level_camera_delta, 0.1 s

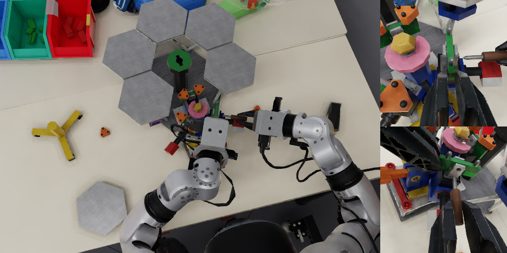R 114 803 280, -82 48 31, 14 -36 92, 9. L 53 809 268, 14 49 86, 98 3 -18, 6. Camera 929, 0 95 31, 100 0 0

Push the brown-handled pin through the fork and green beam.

R500494502503499501491 L500500500500500500494
